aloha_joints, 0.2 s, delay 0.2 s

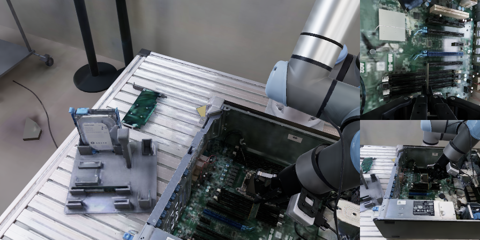R joints 82 -90 138 -139 -114 -187, 372 -30 65, -2 -42 -91, -3 -91 42, 3. Camera 747 -62 725, -59 -26 -76, -40 92 0
[1.426, -1.576, 2.402, -2.426, -1.994, -3.263, 0.03]

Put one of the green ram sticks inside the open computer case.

[1.427, -1.547, 2.416, -2.468, -1.995, -3.268, 0.02]
